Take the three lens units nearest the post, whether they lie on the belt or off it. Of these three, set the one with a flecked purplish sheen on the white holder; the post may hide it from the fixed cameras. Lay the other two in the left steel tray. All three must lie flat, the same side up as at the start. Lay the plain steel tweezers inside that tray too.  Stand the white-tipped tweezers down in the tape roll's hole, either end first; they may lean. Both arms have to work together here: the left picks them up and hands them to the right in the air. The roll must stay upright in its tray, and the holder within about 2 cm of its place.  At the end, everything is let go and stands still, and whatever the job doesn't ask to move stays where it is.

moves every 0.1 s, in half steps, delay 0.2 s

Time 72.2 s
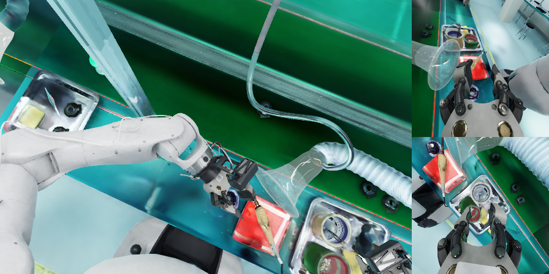C577 R591679220477582552587494548040e577626115 L523681245570532436442474423039e404646270

done
